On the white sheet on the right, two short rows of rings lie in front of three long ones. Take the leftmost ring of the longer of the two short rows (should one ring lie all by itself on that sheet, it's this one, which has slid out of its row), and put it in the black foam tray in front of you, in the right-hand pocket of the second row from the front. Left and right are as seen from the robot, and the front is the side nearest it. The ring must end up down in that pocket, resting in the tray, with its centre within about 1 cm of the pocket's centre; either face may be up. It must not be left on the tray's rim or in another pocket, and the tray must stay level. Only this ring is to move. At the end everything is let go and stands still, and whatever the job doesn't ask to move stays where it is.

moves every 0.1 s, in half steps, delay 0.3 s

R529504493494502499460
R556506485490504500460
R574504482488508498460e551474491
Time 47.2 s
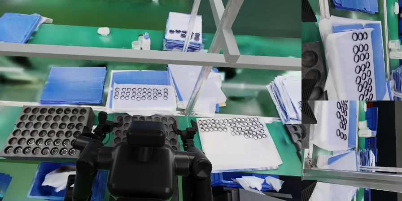C557 R563766389491529595600501509108e571737240 L443771393514560579598501482108e417754267

R576506481486508498460e564470493
R572506482485506496467
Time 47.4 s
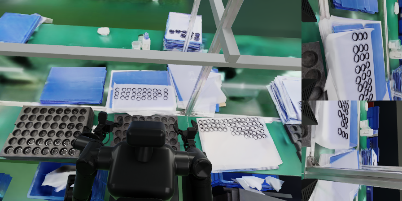C557 R566767388492531595600502508097e572737240 L443771393514560579598501482108e417754267

R576506481485508496477
R576504483485510496488e545476501
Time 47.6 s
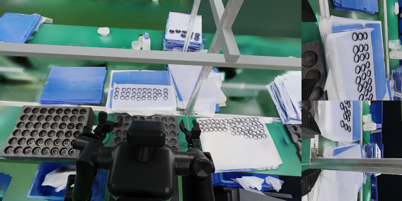C557 R573768386495536593600503505068e576734239 L443771393514560579598501482108e417754267

R575504486487510496495e553474503
R572506484485510496500
